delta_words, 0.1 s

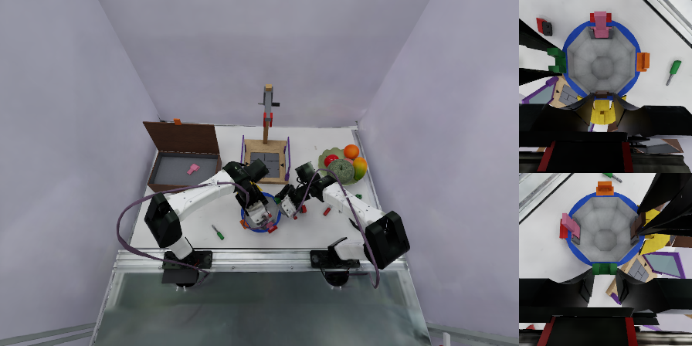R 102 849 351, -74 67 -11, -55 -50 67, 44. L -16 825 341, 30 95 -11, -83 20 -53, 42. Camera 973, 1 87 50, 100 -2 0

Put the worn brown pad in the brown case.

R tipaway 0 close 44 L right 2 away 3 tipaway 1 ccw 1 open 1
